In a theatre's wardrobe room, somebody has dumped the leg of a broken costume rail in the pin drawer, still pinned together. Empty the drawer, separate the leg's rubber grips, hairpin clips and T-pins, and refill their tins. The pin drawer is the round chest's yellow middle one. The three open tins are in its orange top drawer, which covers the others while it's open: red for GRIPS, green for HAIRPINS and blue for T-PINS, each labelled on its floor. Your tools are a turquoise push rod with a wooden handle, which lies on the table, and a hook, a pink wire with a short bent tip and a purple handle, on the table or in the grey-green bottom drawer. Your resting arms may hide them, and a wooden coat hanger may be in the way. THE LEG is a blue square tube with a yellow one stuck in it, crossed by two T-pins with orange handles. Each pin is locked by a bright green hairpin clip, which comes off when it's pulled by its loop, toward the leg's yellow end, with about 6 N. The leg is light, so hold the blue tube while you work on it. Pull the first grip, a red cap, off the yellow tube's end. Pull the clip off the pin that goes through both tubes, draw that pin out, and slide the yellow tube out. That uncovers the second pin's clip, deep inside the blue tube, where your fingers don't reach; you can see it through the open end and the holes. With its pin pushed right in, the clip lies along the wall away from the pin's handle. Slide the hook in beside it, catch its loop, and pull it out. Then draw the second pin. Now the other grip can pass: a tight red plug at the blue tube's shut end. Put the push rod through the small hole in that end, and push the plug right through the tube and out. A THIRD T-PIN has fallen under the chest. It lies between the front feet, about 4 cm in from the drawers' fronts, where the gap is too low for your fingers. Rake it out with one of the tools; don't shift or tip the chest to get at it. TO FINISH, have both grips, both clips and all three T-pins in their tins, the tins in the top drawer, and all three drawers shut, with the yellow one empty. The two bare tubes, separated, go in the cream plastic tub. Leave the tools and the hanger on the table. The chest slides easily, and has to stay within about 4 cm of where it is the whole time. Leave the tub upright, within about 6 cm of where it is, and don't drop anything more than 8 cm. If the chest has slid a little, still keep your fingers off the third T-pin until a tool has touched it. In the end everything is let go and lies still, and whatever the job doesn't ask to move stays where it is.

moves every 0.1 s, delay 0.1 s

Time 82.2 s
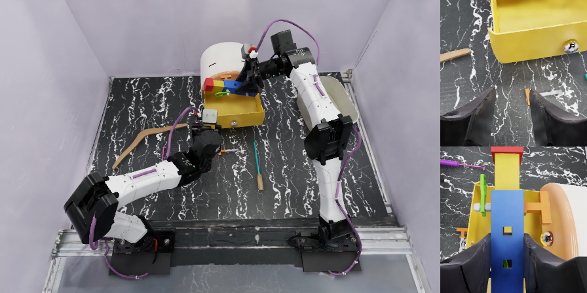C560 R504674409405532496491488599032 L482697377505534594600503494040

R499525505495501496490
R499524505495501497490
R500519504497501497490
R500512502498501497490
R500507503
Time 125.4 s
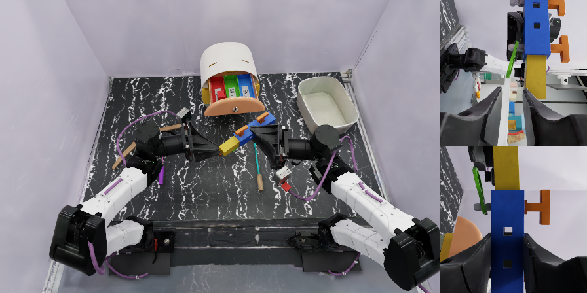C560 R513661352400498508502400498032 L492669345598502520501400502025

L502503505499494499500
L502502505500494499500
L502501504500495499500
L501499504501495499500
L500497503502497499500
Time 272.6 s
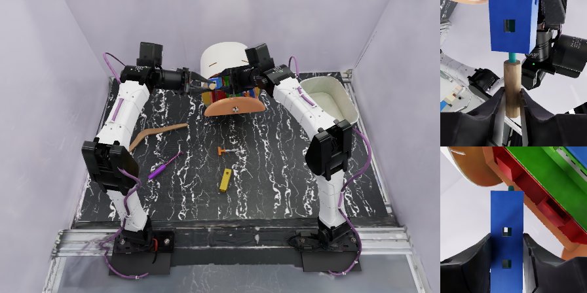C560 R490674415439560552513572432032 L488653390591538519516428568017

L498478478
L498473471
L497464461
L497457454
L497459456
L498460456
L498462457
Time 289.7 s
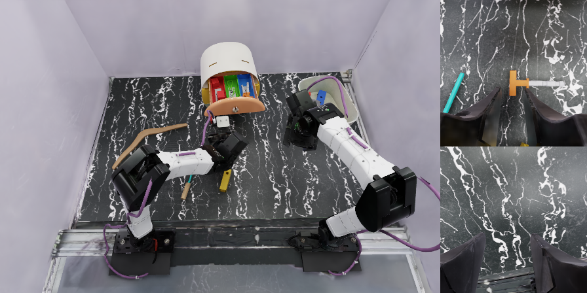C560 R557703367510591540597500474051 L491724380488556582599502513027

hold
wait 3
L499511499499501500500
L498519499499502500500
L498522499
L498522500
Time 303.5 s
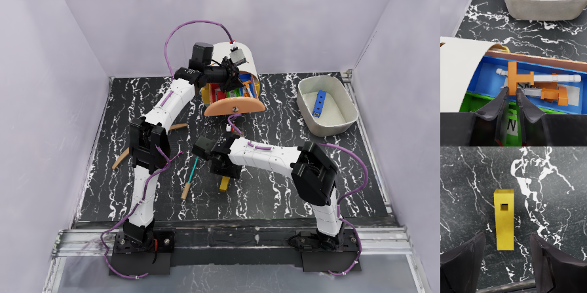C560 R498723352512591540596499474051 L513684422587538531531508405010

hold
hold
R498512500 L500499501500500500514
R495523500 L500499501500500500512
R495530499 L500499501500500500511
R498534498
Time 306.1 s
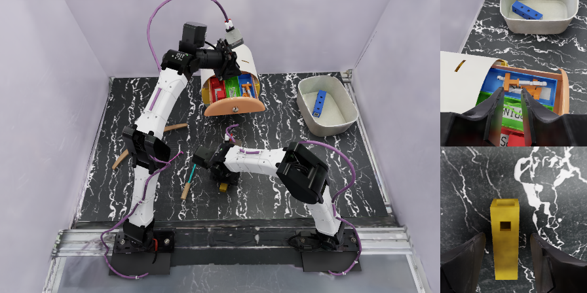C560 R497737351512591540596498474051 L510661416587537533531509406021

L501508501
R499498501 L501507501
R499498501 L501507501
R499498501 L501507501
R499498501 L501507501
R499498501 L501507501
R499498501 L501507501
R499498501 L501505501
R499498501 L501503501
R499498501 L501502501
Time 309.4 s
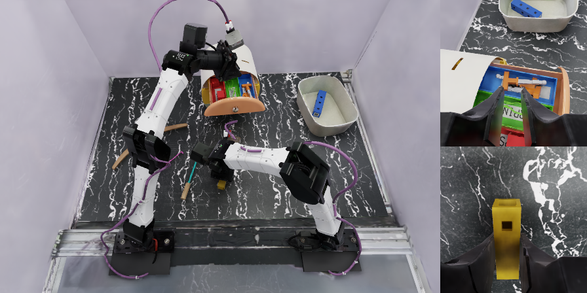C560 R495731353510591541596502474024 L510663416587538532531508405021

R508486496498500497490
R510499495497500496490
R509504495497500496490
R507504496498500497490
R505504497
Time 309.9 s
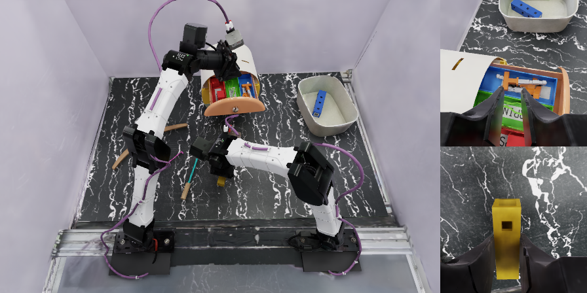C560 R495725353510590541596502474024 L510663416587538532531508405021

R505504498
R504504498
R503503498
R502503498
R502503499
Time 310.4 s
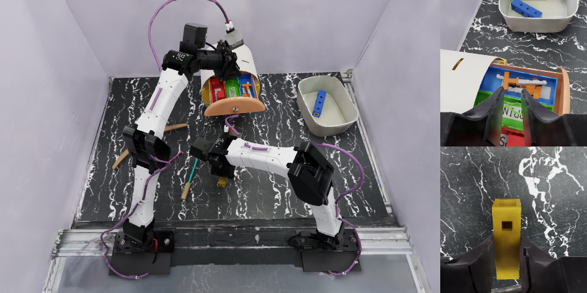C560 R496725352511591541596500474024 L510663416587538532531508405021

R502503499
R501503499
R501503499
R501503499
R501503499
R501503499
R500502499
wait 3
R514496504502503499490
R528491508503506497490
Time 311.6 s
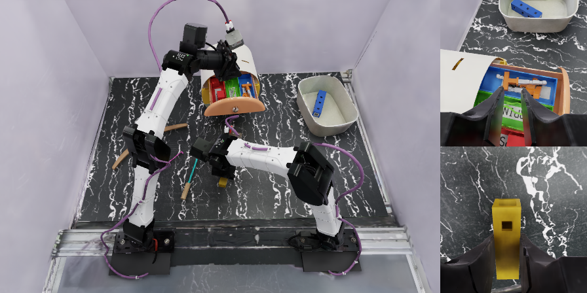C560 R496725352511591540597499474024 L510663416587538532531508405021

R540486512505508496490
R533479515507508498490
R535474518509508499490
R537475519509507498490
R544477520509507497490
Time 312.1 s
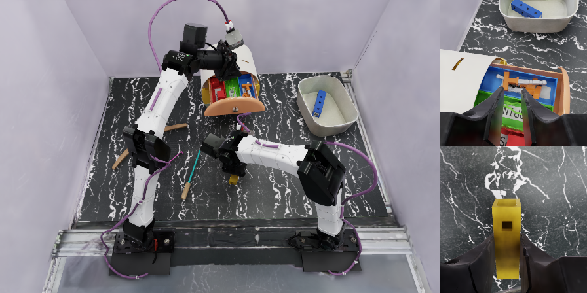C560 R508723354518590540594496467024 L510663416587538532531508405021

R537480519508506497490
R537479520508504496490
R536479520507502496490
R543480522506502495490
R536481519506501496490
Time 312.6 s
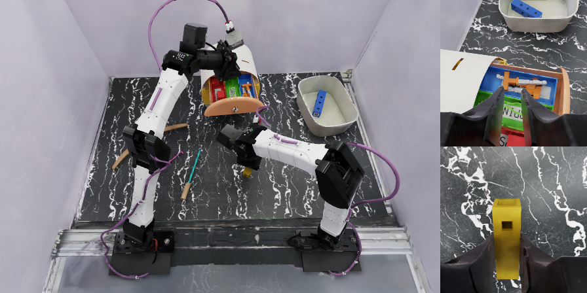C560 R521719359523588542591496460024 L510663416587538532531508405021

R536480522506500497490 L500500496500496501500
R535481522505498497490 L499500491500491502500
R540482524505497497490 L498499486500486503500
R533483522505498497490 L498480486505487501500
R531483523505496498490 L500462485510486499506
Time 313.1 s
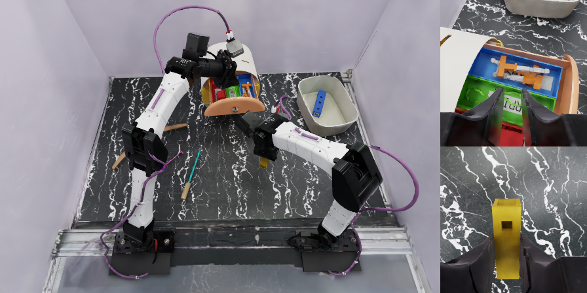C560 R536714366527586543590493457024 L508673415582545535538502407021

R530484525504495499490 L502459484511485498506
R535484528504494499490 L499469482508483499505
R529486524504495500490 L499476486506485499500
R527486524503494500490 L498477488506484499500
R526486524503492501490 L497478488506482500500
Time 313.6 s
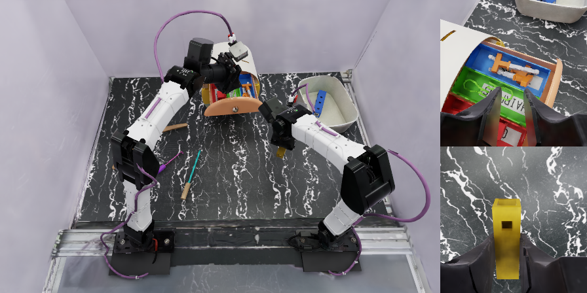C560 R550710374529585544590492457024 L508668409576544548550508414027

R530486528502491502490 L495480485505481500500
R525485526503493502490 L497477486506484499500
R524484528504491502490 L495475486507484498508
R522482531504490502490 L493475486507482498508
R526480537505489503490 L493478484506480498506
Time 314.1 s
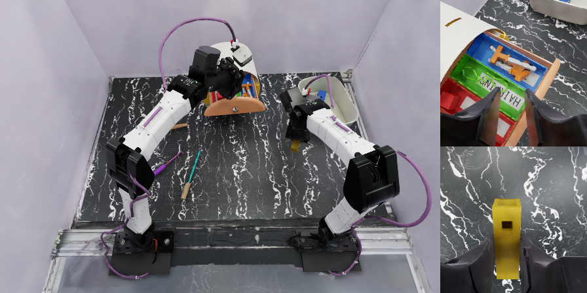C560 R563710379527587541592490462024 L508668405566546560562512423031

R522480536506492503490 L495477485506483498500
R522484537505490502490 L494477486507483497500
R522489537503489502490 L492479487507482497500
R526489541502488502490 L490481485507480497500
R523489537503490502490 L493480486507483497500
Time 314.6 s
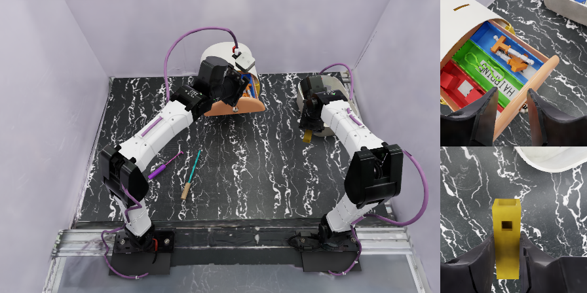C560 R574706388521588542595492468024 L508668399554545571574515434034

R524488537503489502490 L492479486507483496509
R523489536503488502490 L490480487508481496509
R528489540503487503490 L489482486508479495506
R524491533502490502490 L491482487507482495500
R526493531501489502490 L491483488507482494505
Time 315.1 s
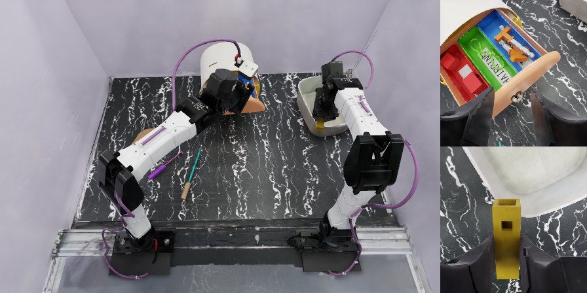C560 R586705399516589543597495476024 L508668394542543580583519447043

R525493531500488502490 L489484489508481494505
R528492536500487503490 L488487488508480494500
R524494530501489502490 L490486488508483494500
R526496528500489502490 L490487490508482493500
R525496527499488502490 L489490491508481492500
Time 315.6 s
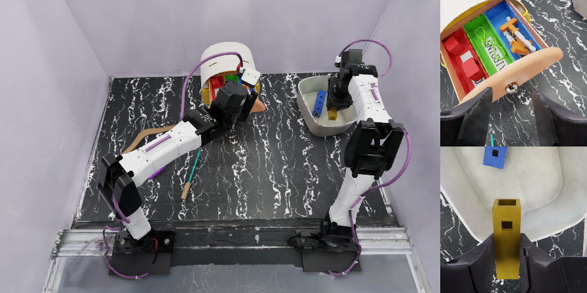C560 R598704409510590542599496484024 L507670390529539587590520461047

R529494534499487503490 L489493490509479491500
R524497527500489503490 L491491491508483492500
R518514517499490503490 L491499493509480490500
R511528509498491502490 L491506496510477488500
R505523510500493502490 L492507496508480489500
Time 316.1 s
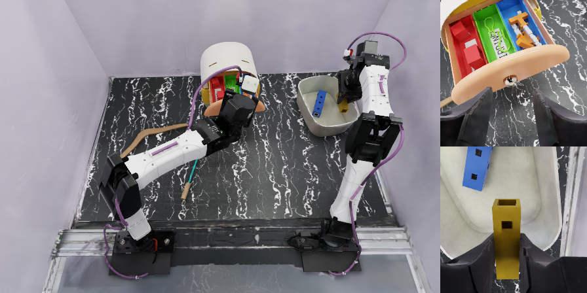C560 R608705417504592540600498493024 L507674388516533593596517477047

R502528511501495501490 L495516500508481488500
R500532512503496501490 L498524505507481487500
R501533512504497501490 L498533506507480488500
R502533514506497500490 L500526503505485492500
R503526518508498500490 L499510499504489494500
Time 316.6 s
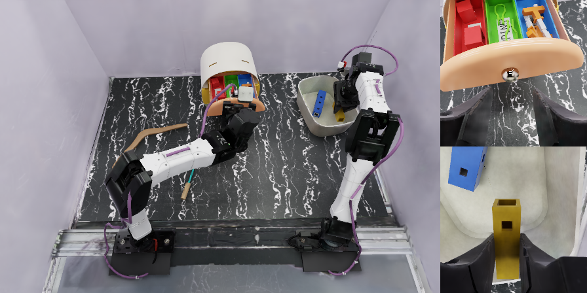C560 R608719416501594534600500497024 L506685389502527596600508496047

R503523518509498499490 L497494498505492495500
R503512518509498499490 L496489497505494495500
R502511517508498500490 L497491497504495497500
R502508517508498500490 L497493496503495498500
R502510515507499500490 L496495496502496499500
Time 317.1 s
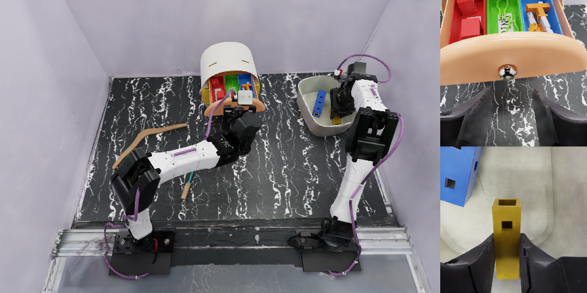C560 R608728417501593536600500498024 L507687390498524597600503502047

R502511512506499500490 L497496497
R502510512505499500490 L497497498
R502509512505499500490 L498498499
R502509512505499500490 L499498499
R501512511504499500490
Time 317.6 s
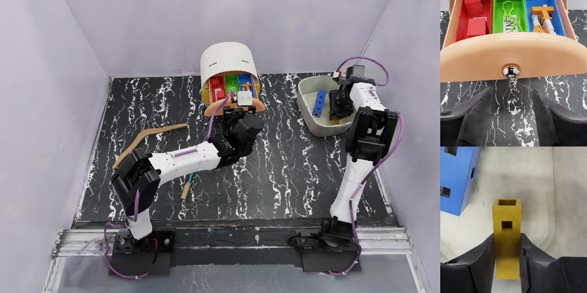C560 R608731417501593537600500498024 L506686389494523597600503505047

R501511510504499500490
R501508510504499500490
R501506510504499500490
R501504510504499500490
R501503510504499500490
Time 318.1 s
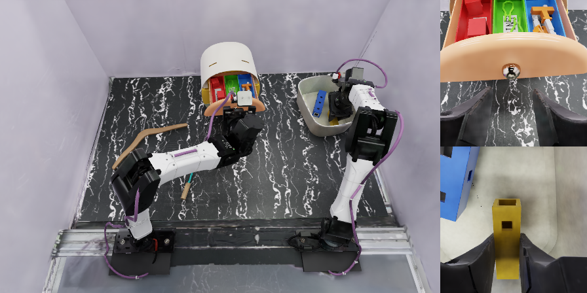C560 R608733418501593538600499498024 L506686389494523597600503505047

R501504509503499500490
R500504507
R500504505
R500501503
R500498502
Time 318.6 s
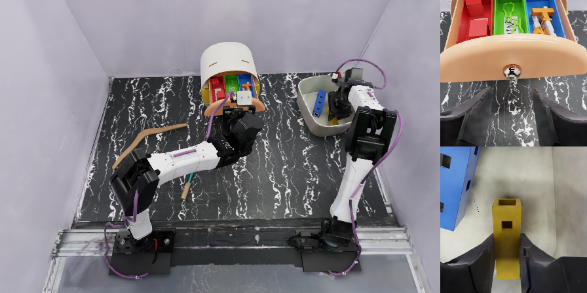C560 R609735419501592540600499498024 L506685389494523597600502505047

R500497501
R500498501
R500498500
R500498500
R500498501
R500498500
R500498500
R501498500
R500498500
R500498500
R500498500
R500498500
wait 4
R500498500500500500516 L500501513
R500498500500500500516 L499502526
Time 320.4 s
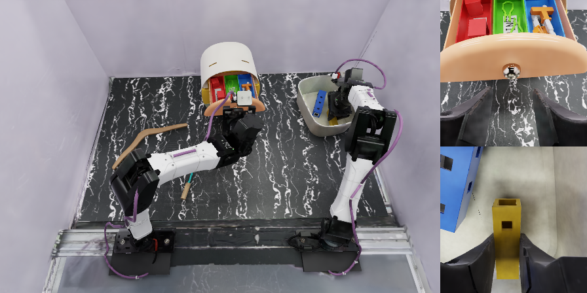C560 R608735420501592540600500499024 L506686389495523597600502505047

R500498500500500500515 L498501536
L498501544
R500483500 L498503545
R500468501 L500503541
R501464501 L501502534
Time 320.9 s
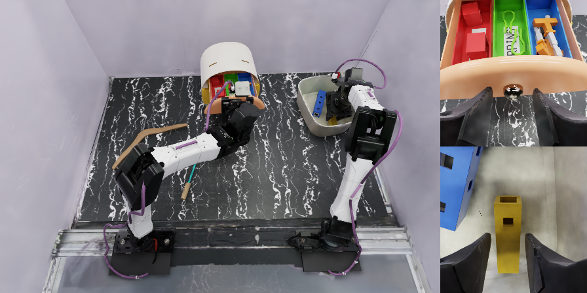C560 R608734420501592540600500499039 L505686398495524597600502505047

R500458500 L501500534
R499457495 L500500535
R499460493 L500500533
R499455493 L498501535
R497456490 L498501536
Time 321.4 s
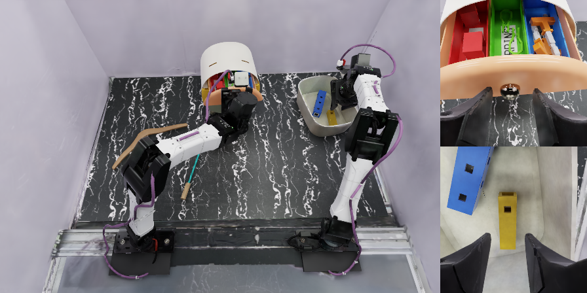C560 R609719422501591542600499499039 L505686408496524597600502504047

R497460489 L499501533
R495461485 L498502534
R492466478496500502500 L497503533
R490470475496500502500 L497503532
R486468470 L496504529
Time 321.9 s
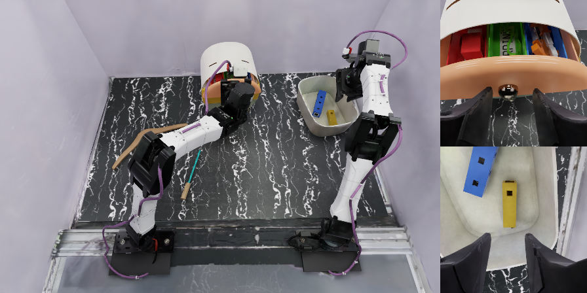C560 R608704420501591542600499499039 L504686417496524597600501504047

R483468466 L496504525
R482469464 L497504521
R486476473 L497505517
R486485479 L497505516
R486494482 L496506515
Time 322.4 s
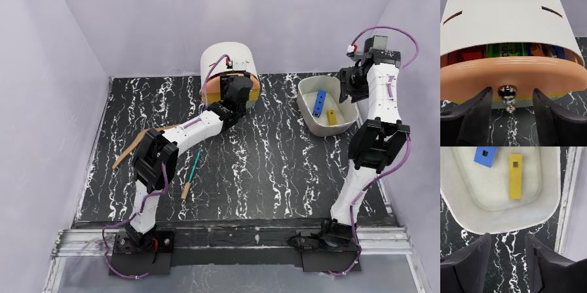C560 R606693409502591542600499499039 L504685422496523597600501504047

R485499482497500501500 L496506516
R485495485 L495506515
R487492487 L495507515
R488492487 L495506514
R490494487 L495506513
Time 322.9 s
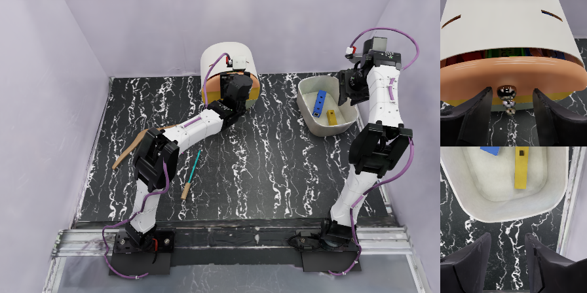C560 R603691405501591541600499500039 L504685424496523597600501504047

R490495487 L495506513
R489497487 L495507513
R490498489 L495507513
R491498492 L495507513
R492499494 L495506512
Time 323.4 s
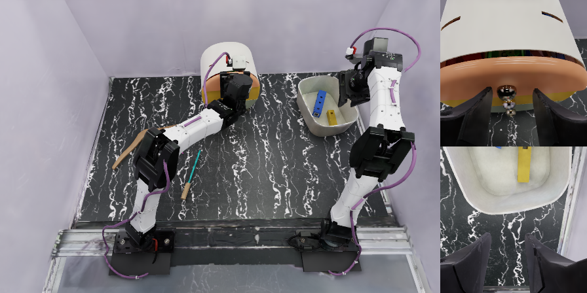C560 R601689402501591542600499500039 L504685424496523597600501504047

R493501494 L495506512
R493501495 L495506512
R493501495 L495506510
R494500496 L496505506
R497499497 L498501503
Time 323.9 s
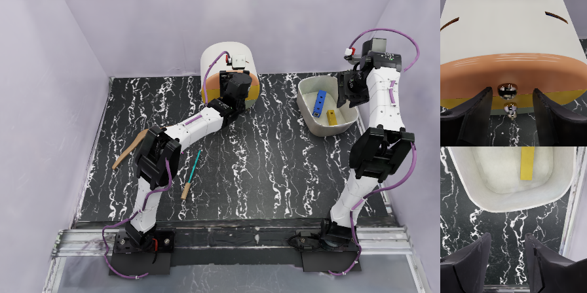C560 R600689401500591541600500500039 L503687426496524597600502504047

L498499503
L499499503
R502501500 L499499503
R501501500 L498499502
R501501501 L499499502
